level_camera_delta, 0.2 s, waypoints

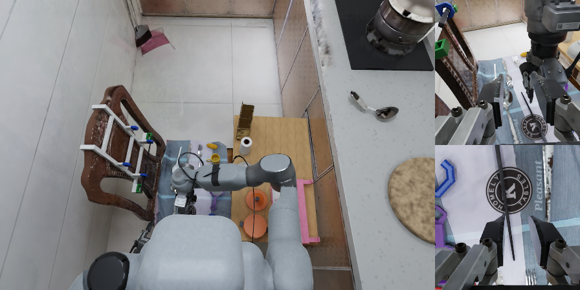R -137 1294 273, -8 99 -6, -99 -7 15, 26. L -221 1090 165, 24 37 90, 97 0 -26, 28. Camera 1420, 1 91 41, 100 -1 0

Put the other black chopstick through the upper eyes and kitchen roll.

R501522487501493495499 L500500500500500500501
